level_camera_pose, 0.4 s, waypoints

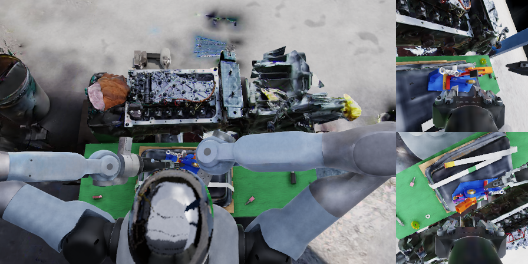R 52 980 330, 0 94 35, -91 -15 39, 30. L -56 1064 314, 73 65 21, 68 -68 -27, 38. Camera 1726, 1 92 38, 100 -1 0
R513745333500594535409485539030 L486766329573565521568432473038

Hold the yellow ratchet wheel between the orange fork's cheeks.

R539739336543586528427515566020 L456762327572559537569439462038
